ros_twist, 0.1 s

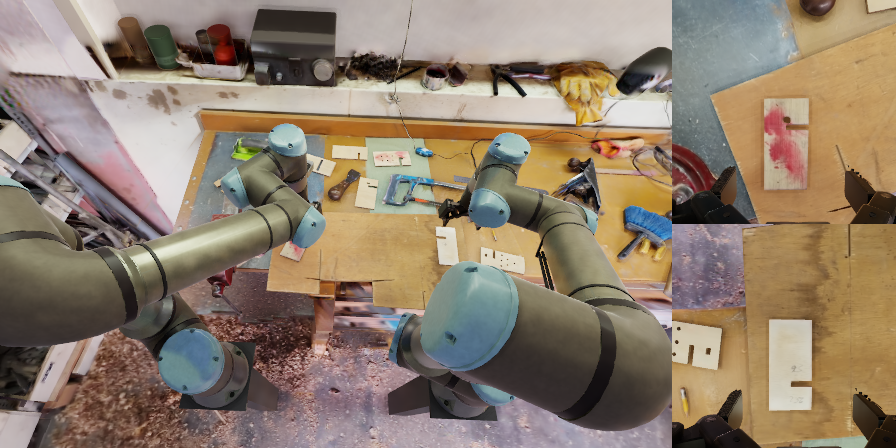R 396 -326 137, 0 0 -100, 4 100 0, 88. L 393 136 137, 0 0 -100, -34 -94 0, 88. Camera -111 29 963, 51 -1 -86, 3 -100 3

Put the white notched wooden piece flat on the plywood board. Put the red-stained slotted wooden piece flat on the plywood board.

finished: true
